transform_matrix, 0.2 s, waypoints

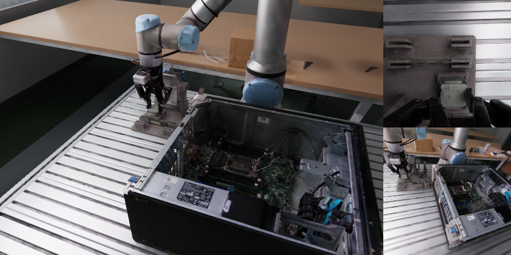R 167 -358 45, 0 0 -100, -2 -100 0, 43. Camera 960 83 604, -76 -28 -59, -35 94 1
matrix: 1.000 -0.021 0.004 0.167 -0.021 -1.000 0.003 -0.358 0.004 -0.003 -1.000 0.045; gripper: 0.043

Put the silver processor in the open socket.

matrix: 1.000 -0.022 0.003 0.167 -0.022 -1.000 0.004 -0.359 0.003 -0.004 -1.000 0.046; gripper: 0.002
